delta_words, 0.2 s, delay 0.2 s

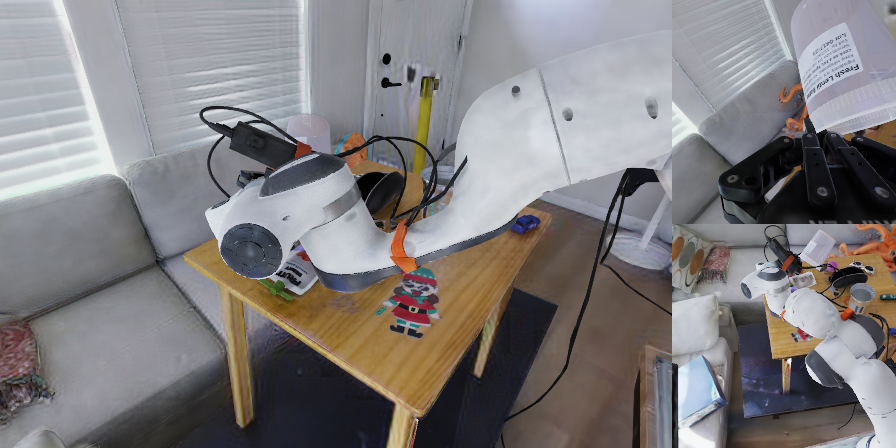R -112 319 677, -6 21 98, 92 39 -2, 6. Camera 429, 0 52 85, 100 -1 0

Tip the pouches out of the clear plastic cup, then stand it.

R left 1 up 11 away 21 tipaway 3 tipleft 2 close 6
